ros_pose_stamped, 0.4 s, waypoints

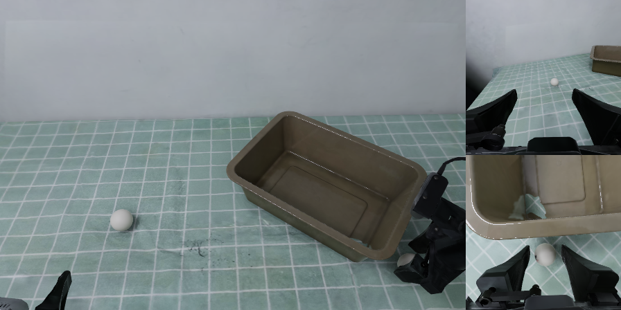R 252 -259 36, 23 28 -93, 76 -65 -1, 54. L 177 287 155, 95 -4 -31, -8 -99 -11, 100. Camera 10 21 547, 68 1 -73, 0 -100 -2
right_pose: {position: {x: 0.2516, y: -0.2585, z: 0.0358}, orientation: {x: -0.893, y: -0.410, z: -0.166, w: 0.080}}
right_gripper: {position: 0.0544}
left_pose: {position: {x: 0.1768, y: 0.2868, z: 0.1554}, orientation: {x: -0.808, y: 0.066, z: -0.585, w: 0.023}}
left_gripper: {position: 0.1004}

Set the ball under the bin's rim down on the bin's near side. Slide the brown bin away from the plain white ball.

right_pose: {position: {x: 0.2490, y: -0.2623, z: 0.0488}, orientation: {x: -0.896, y: -0.402, z: -0.169, w: 0.080}}
right_gripper: {position: 0.0565}
left_pose: {position: {x: 0.1784, y: 0.2858, z: 0.1575}, orientation: {x: -0.816, y: 0.066, z: -0.573, w: 0.021}}
